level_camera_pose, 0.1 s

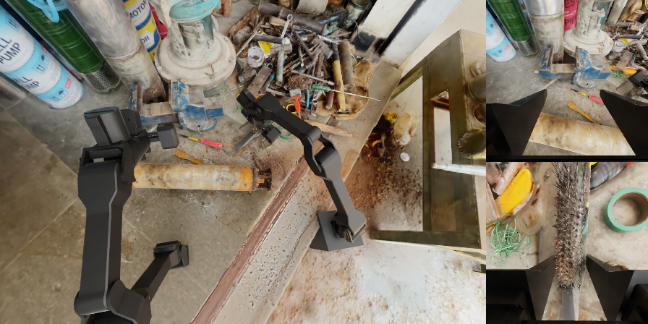R 100 737 454, 14 94 31, 67 14 -73, 41. L -261 487 281, -12 64 76, 99 -1 16, 86. Camera 766, 2 93 36, 100 -3 0
R525684363514594531567514427041 L435622320488564576599499516086

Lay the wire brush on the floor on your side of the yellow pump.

R525681363514594531567514427000
